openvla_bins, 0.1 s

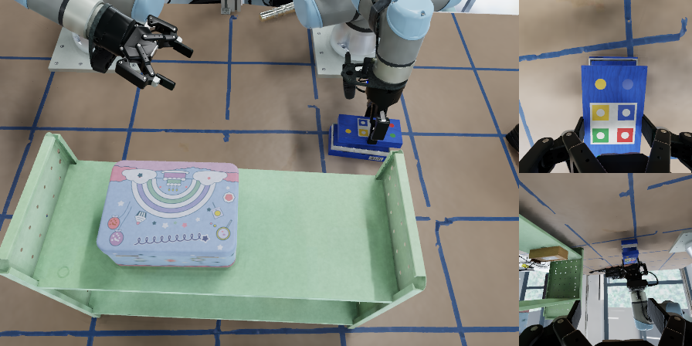R -146 -197 737, 86 44 26, 29 -83 48, 88. L 265 -103 919, 0 58 81, 9 -81 58, 76. Camera 807, 5 -49 -87

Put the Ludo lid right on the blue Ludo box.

128 128 128 128 128 128 255 128 129 130 128 128 128 103
